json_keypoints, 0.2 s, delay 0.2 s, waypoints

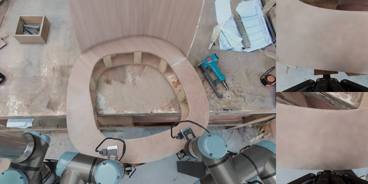R 107 -255 136, -1 0 -100, 42 -91 0, 0. L 39 55 131, 0 -1 -100, 5 -100 1, 0. Camera 80 -16 999, 34 -3 -94, -3 -100 2
{"right": {"points": [107.5, -254.4, 255.8, 102.3, -245.7, 135.8, 110.7, -263.8, 135.8]}, "left": {"points": [39.8, 56.1, 251.4, 39.7, 45.4, 131.4, 38.7, 65.5, 131.3]}}

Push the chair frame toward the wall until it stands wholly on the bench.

{"right": {"points": [120.4, -251.2, 259.8, 116.5, -242.1, 139.8, 124.8, -260.3, 139.8]}, "left": {"points": [53.4, 55.6, 253.4, 53.8, 46.8, 133.2, 52.7, 67.2, 133.5]}}
